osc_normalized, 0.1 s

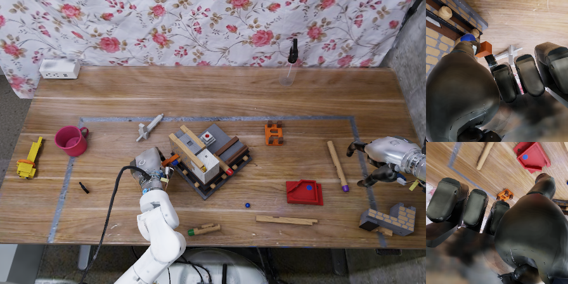R 468 -382 271, -3 26 -97, -99 -11 0, 70, tips -6 -132 242, -7 -217 242, 9 -150 145, 31 -152 139, 49 -153 126. L 555 145 107, 39 -27 -88, 65 76 5, 10, tips -29 162 221, -29 183 221, -17 159 128, 3 163 122, 21 171 111. Camera 109 -12 1041, 49 1 -87, 2 -100 0

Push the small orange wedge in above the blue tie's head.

[0.000, 0.000, 0.000, 0.000, 0.000, 0.000, -0.50, 0.000, 0.000, 0.000, 0.000, 0.000, 0.000, 0.000, 0.000, 0.000, 0.000, 0.000, 0.000, 0.000, 0.000, 0.000, 0.000, 0.001, -0.002, 0.000, 0.000, 0.000, 1.00, 0.000, 0.000, 0.000, 0.000, 0.000, 0.000, 0.000, 0.000, 0.000, 0.000, 0.000, 0.000, 0.000, 0.000, 0.000]
